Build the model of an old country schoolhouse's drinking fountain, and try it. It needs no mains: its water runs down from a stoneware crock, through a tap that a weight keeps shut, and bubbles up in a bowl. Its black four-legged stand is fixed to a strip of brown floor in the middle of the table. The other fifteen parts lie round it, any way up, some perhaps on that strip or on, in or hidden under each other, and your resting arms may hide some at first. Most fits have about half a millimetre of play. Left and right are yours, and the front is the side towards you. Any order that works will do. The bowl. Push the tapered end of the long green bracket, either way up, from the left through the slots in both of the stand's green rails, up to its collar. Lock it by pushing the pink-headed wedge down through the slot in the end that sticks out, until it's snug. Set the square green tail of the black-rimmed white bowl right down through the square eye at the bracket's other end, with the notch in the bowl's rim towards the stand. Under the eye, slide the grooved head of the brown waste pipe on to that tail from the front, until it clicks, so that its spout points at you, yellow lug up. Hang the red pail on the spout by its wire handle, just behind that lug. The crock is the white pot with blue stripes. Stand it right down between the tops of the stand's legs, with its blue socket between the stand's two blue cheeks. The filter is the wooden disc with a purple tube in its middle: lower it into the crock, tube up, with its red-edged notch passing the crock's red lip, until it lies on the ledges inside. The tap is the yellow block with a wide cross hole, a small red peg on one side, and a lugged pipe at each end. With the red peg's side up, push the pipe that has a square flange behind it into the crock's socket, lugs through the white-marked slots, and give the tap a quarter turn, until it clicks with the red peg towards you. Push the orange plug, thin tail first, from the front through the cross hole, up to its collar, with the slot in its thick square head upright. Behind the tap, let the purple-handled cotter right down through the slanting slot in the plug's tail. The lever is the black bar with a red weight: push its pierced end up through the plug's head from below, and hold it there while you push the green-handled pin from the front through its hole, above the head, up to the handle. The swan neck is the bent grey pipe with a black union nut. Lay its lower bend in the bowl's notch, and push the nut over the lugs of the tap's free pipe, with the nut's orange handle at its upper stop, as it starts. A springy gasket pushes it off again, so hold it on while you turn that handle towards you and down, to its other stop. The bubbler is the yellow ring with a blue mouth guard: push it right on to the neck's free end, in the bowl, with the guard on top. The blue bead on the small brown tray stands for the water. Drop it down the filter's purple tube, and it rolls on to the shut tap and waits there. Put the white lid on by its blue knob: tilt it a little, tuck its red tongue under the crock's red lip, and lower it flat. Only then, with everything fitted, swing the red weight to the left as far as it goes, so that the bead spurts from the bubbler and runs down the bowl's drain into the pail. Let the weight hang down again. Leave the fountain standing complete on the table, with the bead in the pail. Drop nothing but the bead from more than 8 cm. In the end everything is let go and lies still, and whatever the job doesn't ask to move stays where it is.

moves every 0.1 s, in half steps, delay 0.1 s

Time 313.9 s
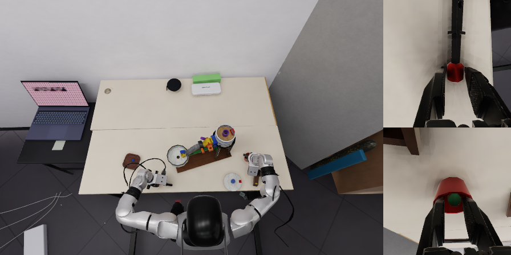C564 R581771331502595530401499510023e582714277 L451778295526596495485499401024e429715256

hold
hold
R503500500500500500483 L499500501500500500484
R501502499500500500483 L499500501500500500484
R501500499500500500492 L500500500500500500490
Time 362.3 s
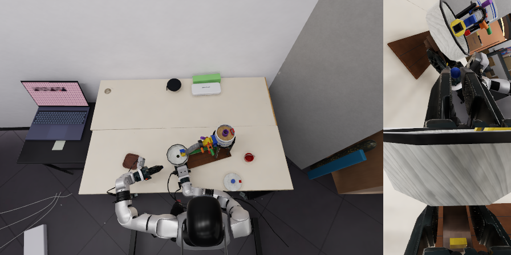C564 R479758326472513595596500529037e538749272 L462740311588520544540419457013e429722253

R499500496 L546422525528494512490
R500498489 L551424526528494512490
R503498483 L555428525527494513490
R506498480 L556430523527494513490
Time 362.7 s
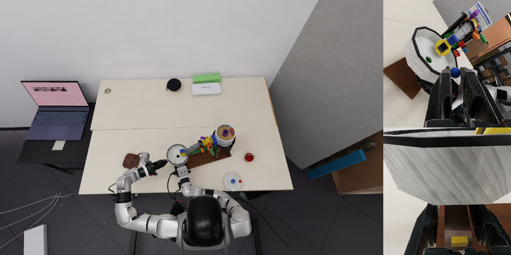C564 R479758324471513595596501529037e538749271 L469728316584521551550431447013e429721253

R510498470 L562438523527494513490
R513496459 L566444528528496514490e515520541
R507496468 L548464517520498509490e515524536
R506494472 L545478515514498511490
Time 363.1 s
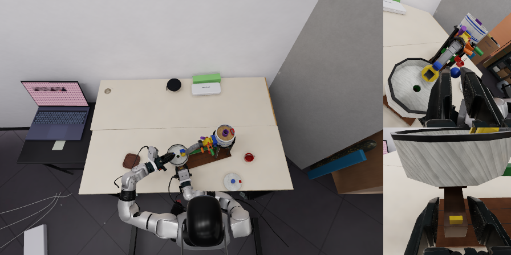C564 R481757319471513595596501529037e540750270 L480719321581520556556445438013e431721258

R507496473 L545476520517496514490
R516484470500500500507 L565468526520500514490
R523472472500500500507 L566476528518498513490
R544470482 L566482528514498511490e535506558
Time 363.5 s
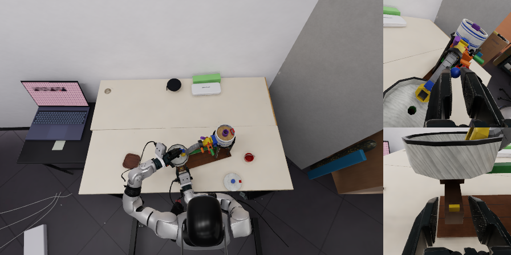C564 R483755315471512595596500529043e544751269 L488714325577521560562458434013e435722266

R561480491497500497500 L565484526511500511490e540506558
R576492501496502496500 L561484525511500511490
R579498504496502496500e569502482 L553490526508496514490
R554500503e548506478 L535498519506496509490
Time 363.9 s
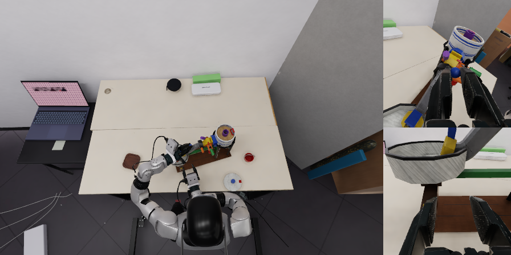C564 R496753315473514595596497528044e553751269 L500710329577521561564467430013e441722275

R554498503500500497500 L538494519504498507490
R564496505503500494500 L542490520507498507490e542500537
R583502502502500490500 L556484520508500509490e552496544
R578500497499498493500 L554490520507498510490
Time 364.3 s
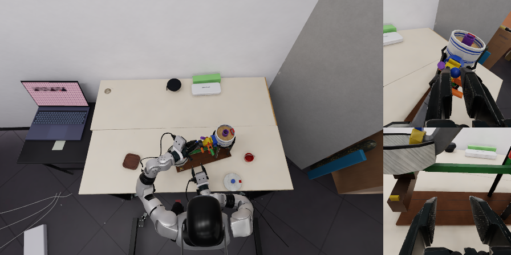C564 R507754316474516595596492528044e564749266 L508708331576522561565472429013e447720281

R575498491499496493500 L548486523508496509490
R571496487500494494500 L552492519506498509490
R565488478501488496500 L552492519507498507490
R561480474504484499500 L551492518507498507490
